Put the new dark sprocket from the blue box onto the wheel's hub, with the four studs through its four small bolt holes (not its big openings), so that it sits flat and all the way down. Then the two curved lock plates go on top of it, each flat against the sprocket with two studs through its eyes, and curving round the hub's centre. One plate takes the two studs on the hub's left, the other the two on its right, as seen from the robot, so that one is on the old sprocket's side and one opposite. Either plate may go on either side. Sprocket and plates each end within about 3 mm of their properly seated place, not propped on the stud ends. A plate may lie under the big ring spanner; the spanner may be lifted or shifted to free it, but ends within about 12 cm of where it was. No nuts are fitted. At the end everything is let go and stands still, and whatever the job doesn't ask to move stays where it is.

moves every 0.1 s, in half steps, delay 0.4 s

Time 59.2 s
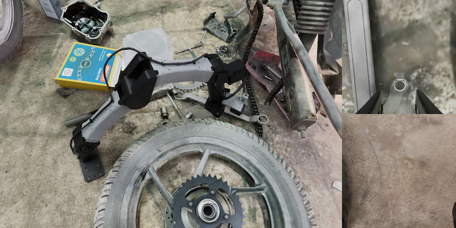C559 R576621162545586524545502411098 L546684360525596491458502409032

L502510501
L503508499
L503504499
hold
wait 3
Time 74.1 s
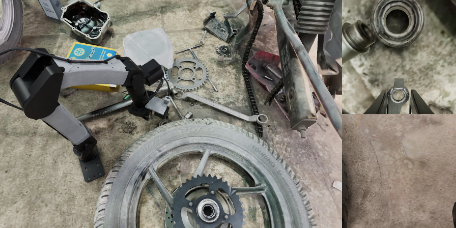C559 R576621162545586524545502411098 L477683355517598493468499405023

L510506490496506495520
L510504490496506495520
L510504490496506495512
L510504490496506495500
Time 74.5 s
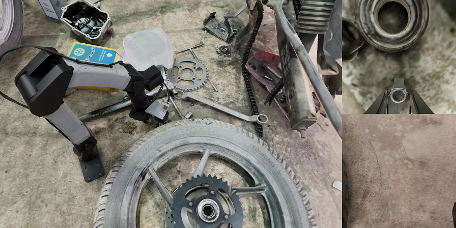C559 R576621162545586524545502411098 L477689354517598493466499406023

L510504490496506495500
L510504490496506495500
L510484490496506495500
L508462489495506497500
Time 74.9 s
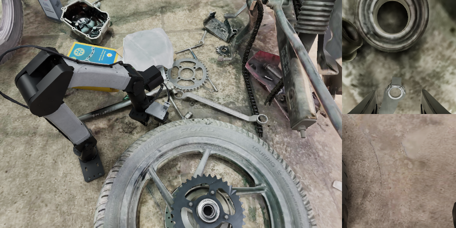C559 R576621162545586524545502411098 L477690354517598493466499406042

L510442494496492495500
L524422510502480488500
L527426517503450486500
L522438518500426487500
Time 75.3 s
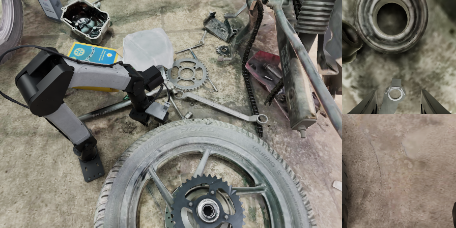C559 R576621162545586524545502411098 L476690353516598491465497406042

L514448516497396489500
L508448520495376488500
L504448522495360488500
L497454519493350487500
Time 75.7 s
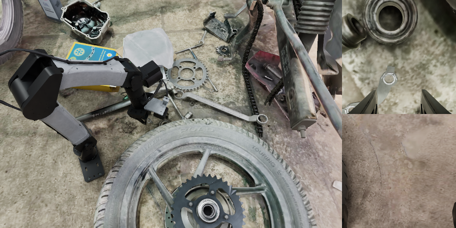C559 R576621162545586524545502411098 L476683353517598492477496403042

L494472520496346486500
L492486519499344486500
L489504517501344485495
L487510520506342485495
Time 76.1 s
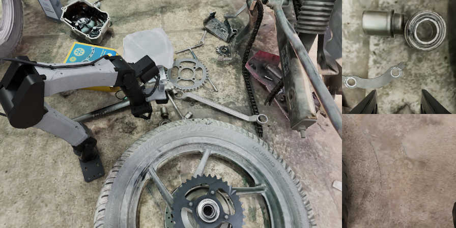C559 R576621162545586524545502411098 L478676355524597502534493406042

L484510521512350486492
L484508526516358488493
L485510524516378491494
L488508523517394493500
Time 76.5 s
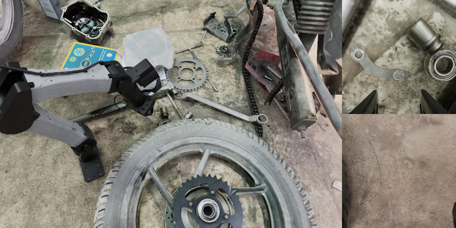C559 R576621162545586524545502411098 L478675358521596518588489454039

L491498520517422493500
L500490518517442493500
L508480518515464492500
L513478514513480493500
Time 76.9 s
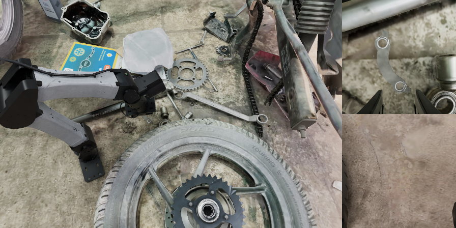C559 R576621162545586524545502411098 L477679361507595532598488516030

L514478512510490494500
L513480509509496496500
L513480509508498498500
L514480508508498498500
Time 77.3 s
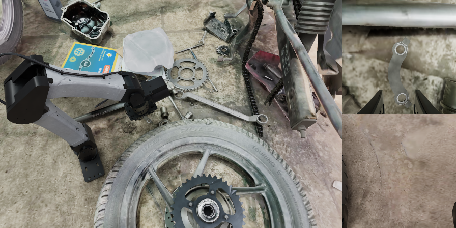C559 R576621162545586524545502411098 L474681363497593536590486542030

L516480508508500498500
L516480508508500498500
L516480508508500498500
L514480508508500498500
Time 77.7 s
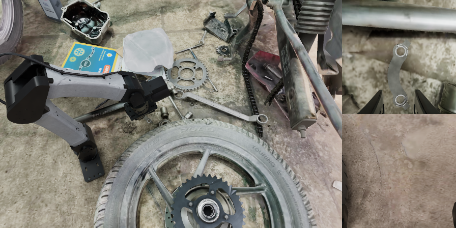C559 R576621162545586524545502411098 L474680363497593537588485545030

L514480508507502499500
L514480508507502499500
L516480508508502498500
L516482508508502498500
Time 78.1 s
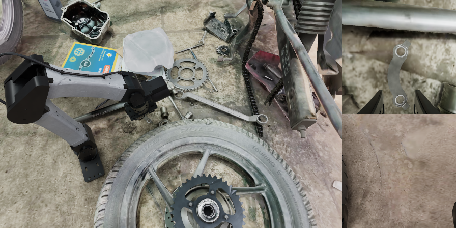C559 R576621162545586524545502411098 L474680363497593537588485545030

L514482508508502498500
L512496511505502503500
L509510516505504507500
L505526521504504514500
L502534522505506516500
L496530516505506516500
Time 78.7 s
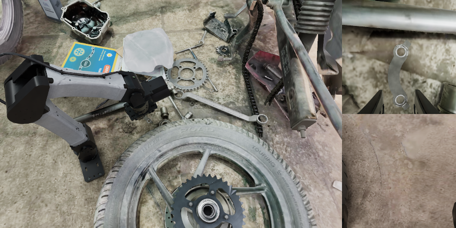C559 R576621162545586524545502411098 L474680363496593537588485546030

L491524513503504515500
L486520509503502515500
L487520507500502516500
L487518507501502514500
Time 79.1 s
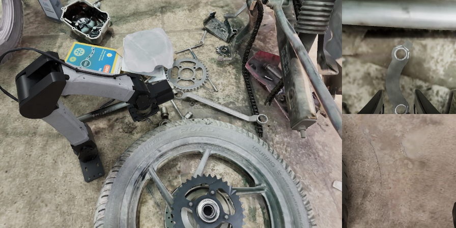C559 R576621162545586524545502411098 L475685364492593536589491544030

L490516506501502512500
L490512506502502510500
L488516505501500512500
L495508504502500505500
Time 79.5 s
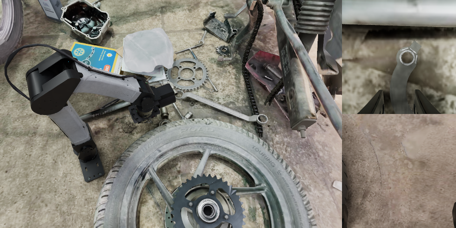C559 R576621162545586524545502411098 L474691364485593534590499543030

L502498501501500498500
hold
hold
hold
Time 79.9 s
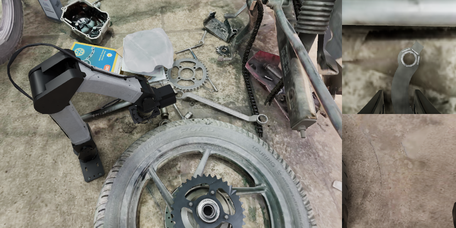C559 R576621162545586524545502411098 L474691364484593534591500542030

hold
L498506499499500502495
L495514497497500505495
L495514497497500505492
L495514497497500505492
L495512497497500505492
L497512496495500504492
L497512496495500504492
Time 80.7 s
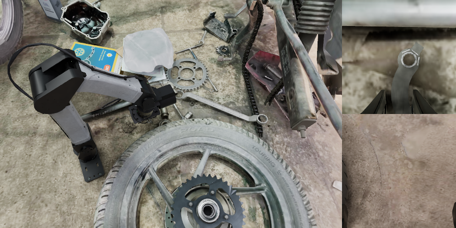C559 R576621162545586524545502411098 L474691364484592534591500542025

L497512496496500503493
L497514496496500503495
L497512496495500504495
L503498499499500497506
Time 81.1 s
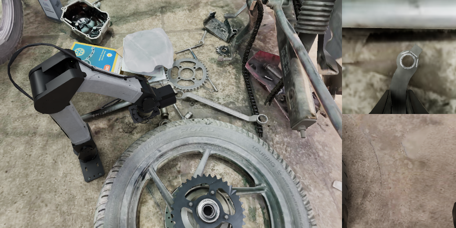C559 R576621162545586524545502411098 L473691364483592535591500542016

L508484502503500490500
L516460504507500479500
L522434509513500471500
L525418513518500466500
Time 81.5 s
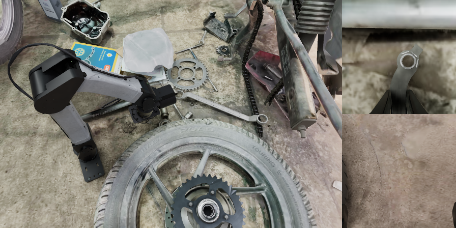C559 R576621162545586524545502411098 L473691364483592535591500542016

L522416514518500466500
L515432510514500474500
L510444510513500480500
L505472507506500492500
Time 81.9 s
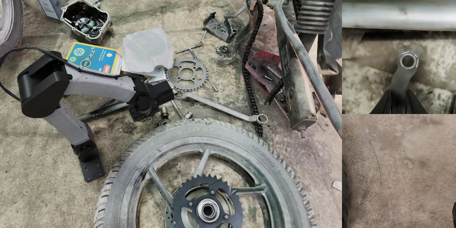C559 R576621162545586524545502411098 L475687364492593537590491542016

L502492505503500499500
L500504504502500505500
L498508504501500507500
L500506504501500507500
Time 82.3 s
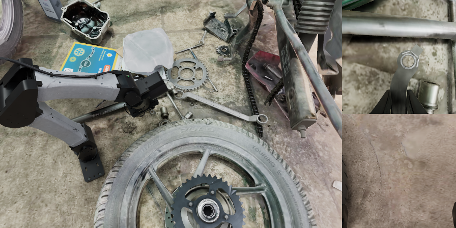C559 R576621162545586524545502411098 L478675366507589544587473541016

L500502504
L502498505
L502496505
L502496505
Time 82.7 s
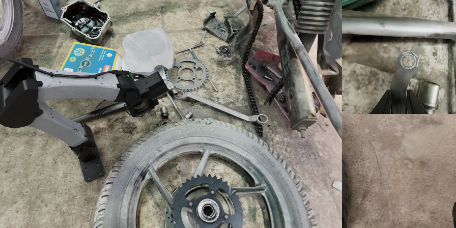C559 R576621162545586524545502411098 L478676366507590543587474541016

L502496505
L502496505
L502494505
L502492505
L502492505
L502492505
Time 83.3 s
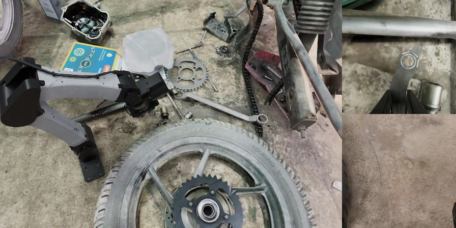C559 R576621162545586524545502411098 L478676366506590543588475541016

L502492505
L503492504
L505472503502508501500
L506452501502516501500
L523410492502534501500
L538378484503548499500
L571370461504564497500
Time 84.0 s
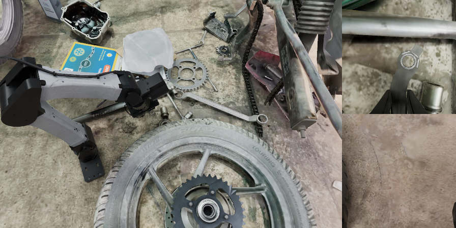C559 R576621162545586524545502411098 L478677366505590543588476541016

L594380439502572501500
L607398419500576504500
L611412414501574507500
L608422408501572507500
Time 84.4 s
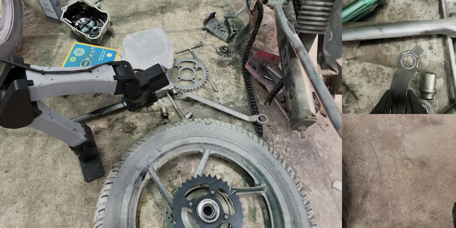C559 R576621162545586524545502411098 L479665364506591541594481528016

L605424404502572505500
L593432389504568502500
L582442376504566500500
L563458359503560499500
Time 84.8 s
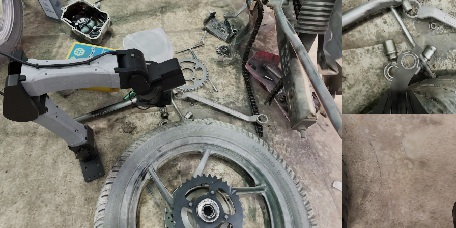C559 R576621162545586524545502411098 L495649351518591537598485490016

L552468355504552497500
L540476352503548495500
L534478351503544495500
L528484358505540496500
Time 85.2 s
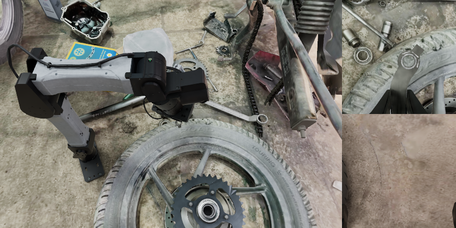C559 R576621162545586524545502411098 L510639332528591530588488455016

L528488363505538496500
L518504390505532498500
L509516410508528502500
L505518435508522502500
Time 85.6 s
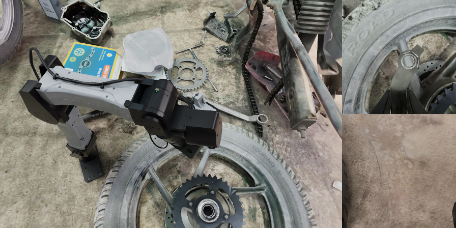C559 R576621162545586524545502411098 L516636306536591522572488431016

L504514446506518501500
L504502466504512497500
L507492479502508496500
L507488488500504496500
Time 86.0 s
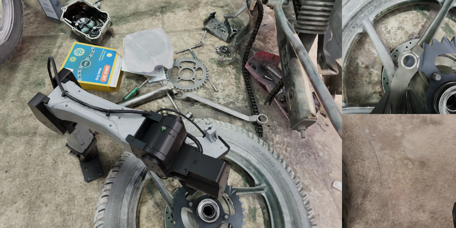C559 R576621162545586524545502411098 L518640288537591518559492419016

L507488488500504496500
L506490489
L506490489
L506490489
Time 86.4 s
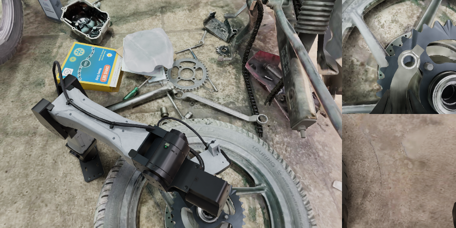C559 R576621162545586524545502411098 L518642284536592517555494416016

L506490489
L506490489
L502492492
L501496494
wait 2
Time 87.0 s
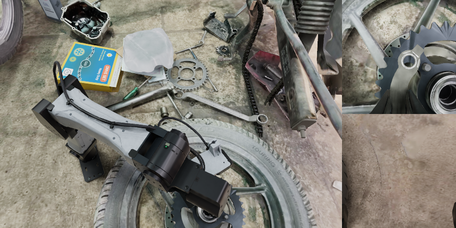C559 R576621162545586524545502411098 L519641284537591517554494416016

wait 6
L500506491
L502512483
L501516480499502502500
L501512489
L500510491
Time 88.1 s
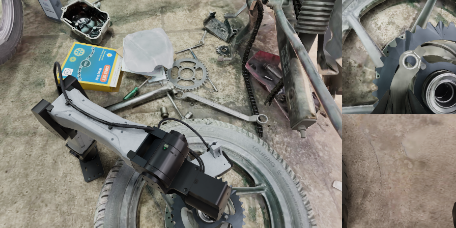C559 R576621162545586524545502411098 L519641282538591517553493415015

L499510488
L500512487
L499514486499500502500
L499514488
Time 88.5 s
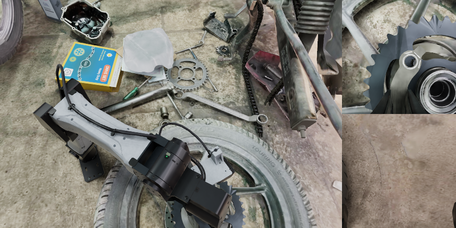C559 R576621162545586524545502411098 L519643280538591517551494414015

L499510493
L498506499
L497504501
L497504501
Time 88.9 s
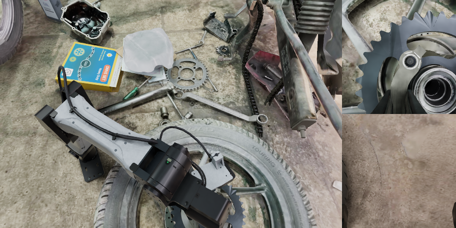C559 R576621162545586524545502411098 L519644278539591516550494414015

L497504501
L497504501
L497504501
L497504501
L497504501
L497504501
L497504501
L497504501
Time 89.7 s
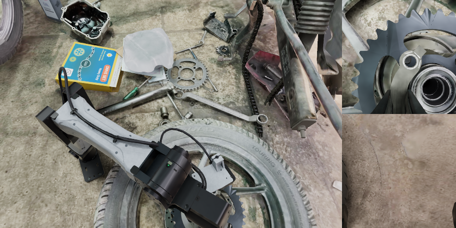C559 R576621162545586524545502411098 L519645277538591516550494414015

L497504501
L496504503499498502500
L496502503
L496502503499494502500
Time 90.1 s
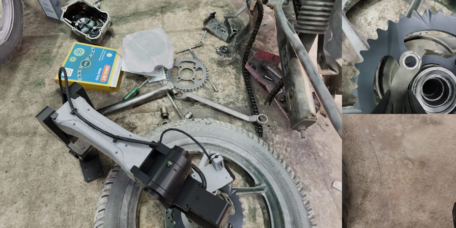C559 R576621162545586524545502411098 L520645277538591516551494414015

L495502504499494502500
L496500503
L496500503
L496500503
hold
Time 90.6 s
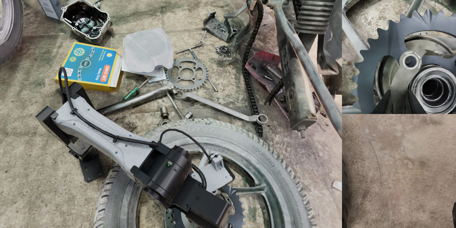C559 R576621162545586524545502411098 L520644277538591516552493415015

hold
hold
hold
hold
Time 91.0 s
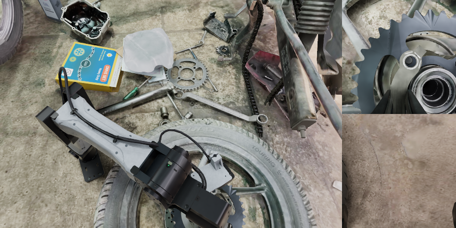C559 R576621162545586524545502411098 L519645277538591516554493416015

hold
hold
hold
hold
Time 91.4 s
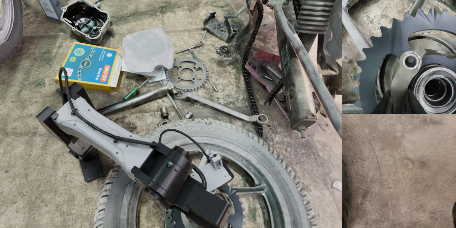C559 R576621162545586524545502411098 L519645277537591517554493416015

L502508501
L503518499503500504500
L505526498504500505500
L505532498505498507500
L505530498503498506500
L505526498504498505500
L500520504505498507500
L494520511505498507500
